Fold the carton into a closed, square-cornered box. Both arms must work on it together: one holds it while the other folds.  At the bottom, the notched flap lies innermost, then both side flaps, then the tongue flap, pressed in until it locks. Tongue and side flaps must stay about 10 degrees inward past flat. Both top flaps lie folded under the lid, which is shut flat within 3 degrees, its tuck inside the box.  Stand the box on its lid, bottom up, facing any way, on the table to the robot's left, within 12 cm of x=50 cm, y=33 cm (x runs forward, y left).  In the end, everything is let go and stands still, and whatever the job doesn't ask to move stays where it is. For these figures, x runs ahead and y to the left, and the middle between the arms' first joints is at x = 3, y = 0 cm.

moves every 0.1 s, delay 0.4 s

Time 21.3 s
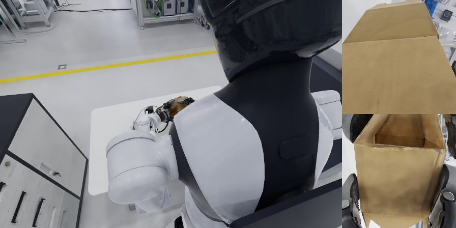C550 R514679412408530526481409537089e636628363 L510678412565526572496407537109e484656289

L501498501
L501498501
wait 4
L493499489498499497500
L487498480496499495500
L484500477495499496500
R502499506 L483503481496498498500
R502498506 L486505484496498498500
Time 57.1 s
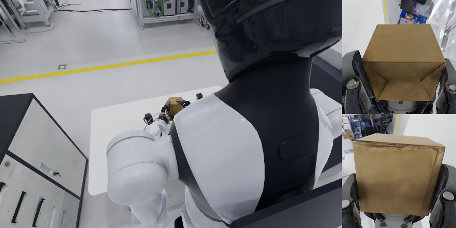C550 R512679417423528557521596480088e608657319 L503683417534520592482405527091e483656280

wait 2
R499500499500499500521
R499500499500499500521
R500500500500500500516
R501498502
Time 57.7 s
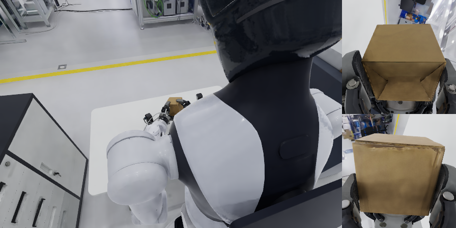C550 R512679417423529557521596480088e608657319 L503683417533520592482405527091e483656280

R501498502
R501499501
hold
R512495492
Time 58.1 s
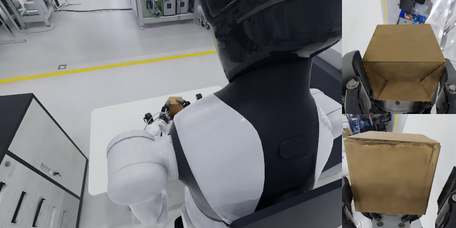C550 R511680417423529557521596480108e609657318 L503682417533519592482405526091e483656280

R523490484
R528492480
R528492479 L492501497497503503500
R529492478 L485501495494506507500
R529492478 L479498495495506509500
R529492478 L480497495495506509500
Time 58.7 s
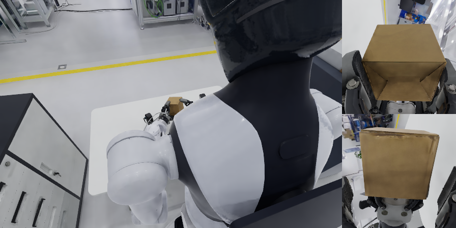C550 R517676413423528557521596480108e614656314 L503682417534519592482405526091e483656280

R529492478 L480499494494507508500
R528492479 L480497495495507508500
R517497487 L476498494493508510500
R506500495 L473499492491509512500
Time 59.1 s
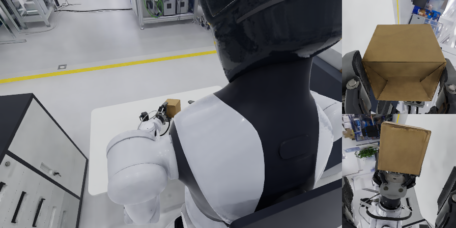C550 R528672405423528557521596480108e623652305 L497684415538530587493407535091e476655280

L471498492491510513500
L472499491492510513500
L472500491491510513500
L472501491491510513500
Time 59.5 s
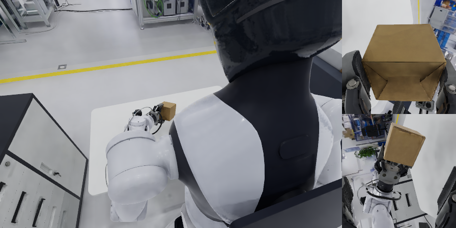C550 R537670399423529557521596480108e630647298 L489685412543544579509411545091e464653283

L471502492491511512500
L471505491490510512500
L470505491490510513500
L471505490490510513500
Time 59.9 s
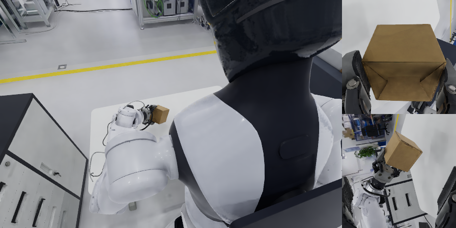C550 R537670399423529557521596480108e630647298 L477685408544562565532422553091e449647287

L470506491490510513500
L471507490490510513500
L470507490490510513500
L470507490490510512500
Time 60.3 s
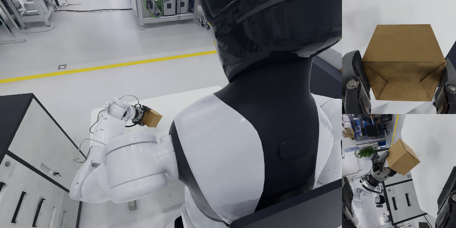C550 R537670399423529557521596480108e630647298 L466686404540577549553437556091e437639294

L470507491490510512500
L469508490490510513500
L470508490490510513500
L470509490490509512500
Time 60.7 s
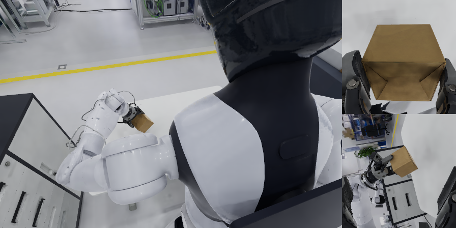C550 R537670399423529557521596480108e630647298 L454689400531590531571456555091e429629301

L471510491490509512500
L475511492491509511500e498484516
L484508494494506507500e497485512
L488510496497503505500
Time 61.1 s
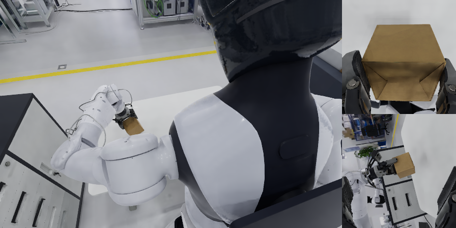C550 R537670399423529557521596480108e630647298 L442692396517597514585478548091e426623308

L491513497498502503500
L495513498498502502500
L497511499
L498509500499501501500e500495505
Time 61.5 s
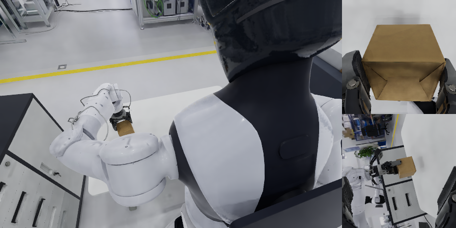C550 R537670399423529557521596480108e630647298 L434696393505600503591494540091e426618314

L498508499499502501500e499493506
L496507499499502502500
L495507498
L497507499499501501500
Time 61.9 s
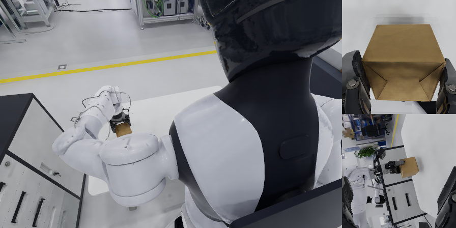C550 R537670399423529557521596480108e630647298 L431700392503600501592497538091e427618315

L499505500
L501502500
hold
hold
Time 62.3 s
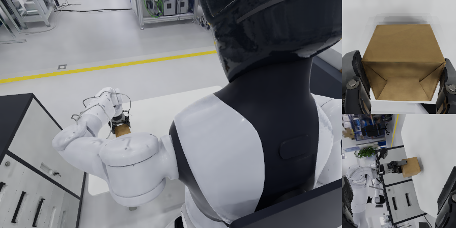C550 R537670399423529557521596480108e630647298 L430703392501600500593499537091e427617317

L499503501500500501500
L498506501
L498507501500499501500
L498507500
L499507499
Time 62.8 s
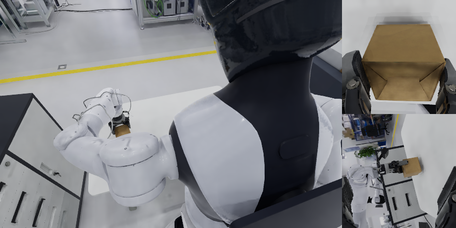C550 R537670399423529557521596480108e630647298 L430704392501600499593500536091e427617317

L500507499
L501505500e499497502
L501503500e498496501
L500503498
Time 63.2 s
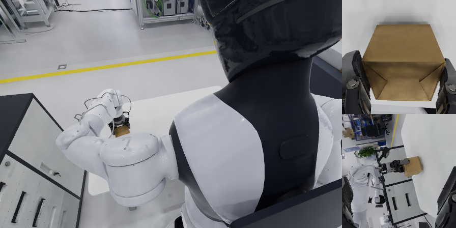C550 R537670399423529557521596480108e630647298 L429706392499600499593501537091e428617318

L500503498
L500503498
L500503498
L500503498
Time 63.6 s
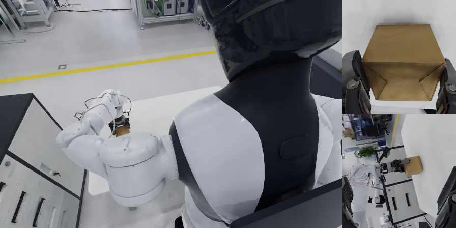C550 R537670399423529557521596480108e630647298 L429707393499600499593501537091e428617319

L500503498
L500503498
L500503498
L500503498
L500503498
L500503498
L500503498500500500518
L500503498500500500518
L500502498500500500514
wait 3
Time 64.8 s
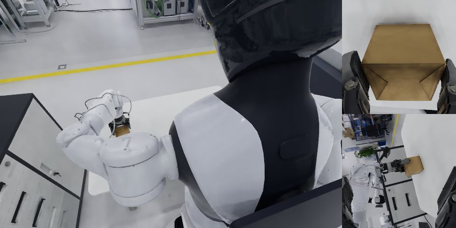C550 R537670399423529557521596480108e630647298 L429708392499600499593501537100e428617319

hold
L500483500
L500466500501500501500
L500457502507500503500
L502459501511501504500
L503464499513501505500
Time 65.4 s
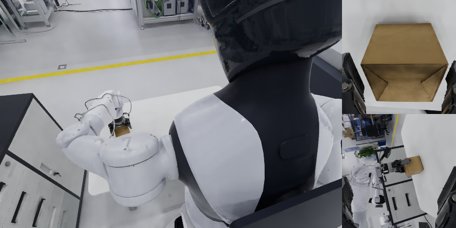C550 R537670399423529557521596480108e630647298 L429707392499600499593501537108e427616317

L505468499513501505500
L504482499508501503500
L503494500503501501500
hold
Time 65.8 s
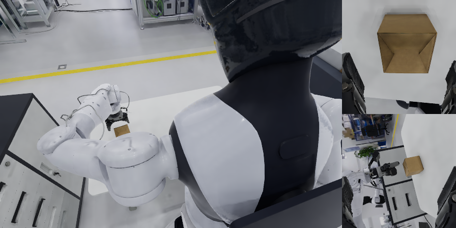C550 R537670399423529557521596480108e630647298 L428692392495599509592501539108e421611310

hold
hold
hold
hold
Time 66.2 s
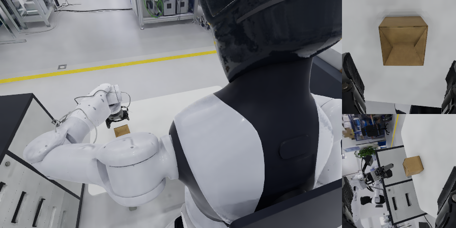C550 R537670399423529557521596480108e630647298 L429685391492598519593501538108e418609304

hold
hold
hold
hold
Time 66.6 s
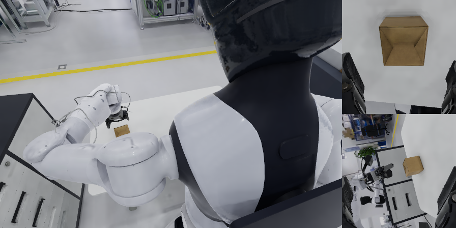C550 R537670399423529557521596480108e630647298 L429685391492598519593501538108e417609304

hold
hold
hold
hold
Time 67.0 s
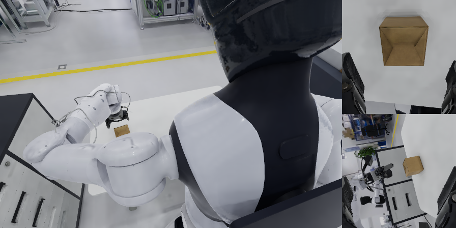C550 R537670399423529557521596480108e630647298 L429685391491598519593501538108e417609304

done
